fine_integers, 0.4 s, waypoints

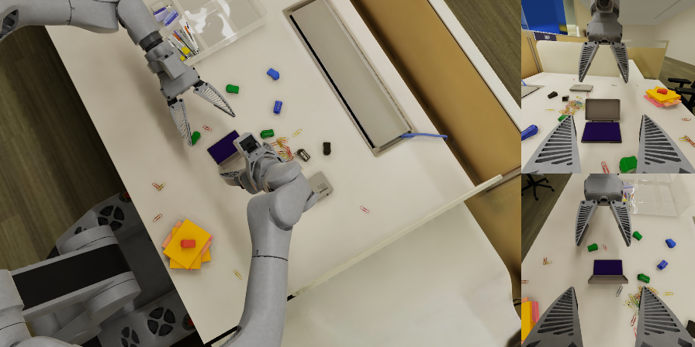R 493 10 112, -6 47 -88, 99 15 1, 117. L 463 134 83, 13 -92 -38, -99 -14 2, 120. Camera 364 -300 1330, 12 21 -97, 88 -48 0
49288,1034,11173,-17851,-20699,-4584,11733,46334,13358,8340,16166,-13826,10716,11950

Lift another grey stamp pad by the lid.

49367,589,12029,-17903,-20658,-4500,11952,46894,13482,8634,16198,-13882,10852,11976
